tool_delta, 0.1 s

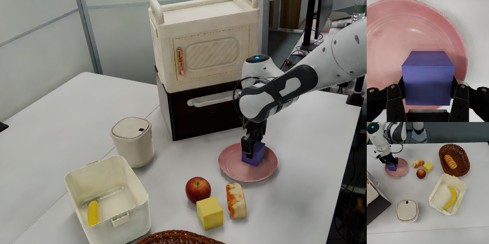R 177 788 948, 0 100 0, 58 0 81, 60. Camera 832, -5 56 83, 100 8 0

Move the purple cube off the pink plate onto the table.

R502502501500500500460
